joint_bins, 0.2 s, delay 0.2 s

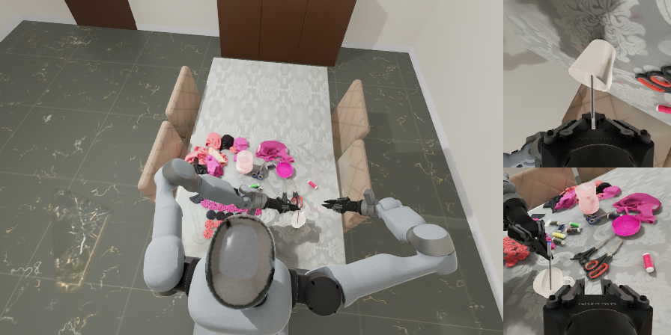R joints -132 -25 47 78 88 14 -54, 460 -350 130, 29 75 -60, 82 -52 -25, 25. L joints -18 -73 104 -88 68 19 -16, 422 -223 119, 8 -93 -36, 87 24 -43, 7. Camera -128 -18 1318, 54 3 -84, 10 -99 3

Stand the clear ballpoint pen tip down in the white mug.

128 128 128 128 128 128 128 63 130 127 128 130 129 129 128 0
